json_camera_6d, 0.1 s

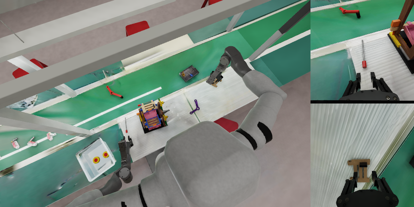R 455 -185 1050, 8 36 93, -76 -58 29, 34. L -200 239 948, -14 -64 75, 99 -16 5, 25. Camera 1014, 0 -29 -96
{"right": {"position": [0.455, -0.185, 1.050], "rotation": [-0.643, 0.732, -0.223, -0.761, -0.580, 0.291], "gripper": 0.034}, "left": {"position": [-0.200, 0.239, 0.948], "rotation": [-0.087, -0.751, -0.655, 0.986, -0.158, 0.049], "gripper": 0.025}}

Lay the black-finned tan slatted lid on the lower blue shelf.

{"right": {"position": [0.456, -0.184, 1.054], "rotation": [-0.649, 0.729, -0.218, -0.756, -0.589, 0.285], "gripper": 0.035}, "left": {"position": [-0.201, 0.239, 0.948], "rotation": [-0.086, -0.750, -0.655, 0.986, -0.158, 0.051], "gripper": 0.025}}
